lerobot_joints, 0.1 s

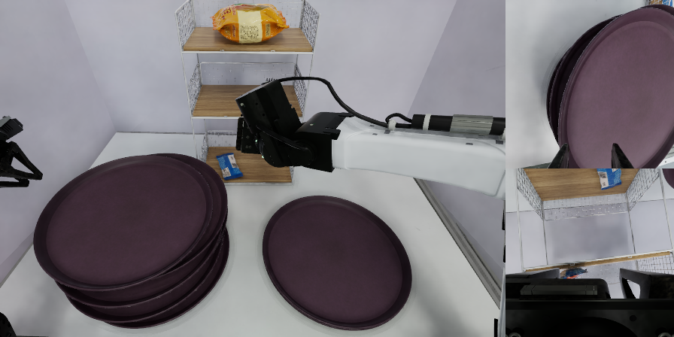R joints 55 115 101 -19 42 32, 408 -11 266, 90 13 -42, -9 99 13, 73. L joints 27 81 79 -79 29 11, 270 441 241, 33 -36 -87, 15 -89 43, 33. Camera -84 5 589, 75 0 -66, 1 -100 1
{"right_j1.pos": 55.0, "right_j2.pos": 115.4, "right_j3.pos": 100.9, "right_j4.pos": -18.9, "right_j5.pos": 41.7, "right_j6.pos": 31.9, "right_grip.pos": 76, "left_j1.pos": 26.6, "left_j2.pos": 80.8, "left_j3.pos": 78.7, "left_j4.pos": -78.9, "left_j5.pos": 29.2, "left_j6.pos": 11.0, "left_grip.pos": 35}

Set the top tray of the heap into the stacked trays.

{"right_j1.pos": 57.6, "right_j2.pos": 113.7, "right_j3.pos": 103.0, "right_j4.pos": -29.2, "right_j5.pos": 35.4, "right_j6.pos": 42.4, "right_grip.pos": 67, "left_j1.pos": 25.5, "left_j2.pos": 83.4, "left_j3.pos": 79.8, "left_j4.pos": -77.8, "left_j5.pos": 27.5, "left_j6.pos": 14.4, "left_grip.pos": 35}
